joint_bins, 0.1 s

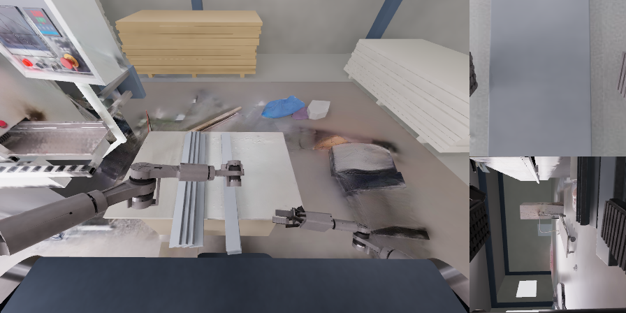R joints -107 77 72 -80 135 67 -42, 299 -168 145, 14 99 -5, 1 -5 -100, 67. L joints 23 112 -11 -43 -35 70 -92, 567 30 52, 46 9 -88, 9 -99 -5, 79. Torso joints 103. Base. Head 0 49. Camera 59 1 793, 65 0 -76, 1 -100 1

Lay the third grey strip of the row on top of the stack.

128 128 128 128 128 128 128 217 128 128 128 128 128 128 128 254 128 128 128 128 128 128
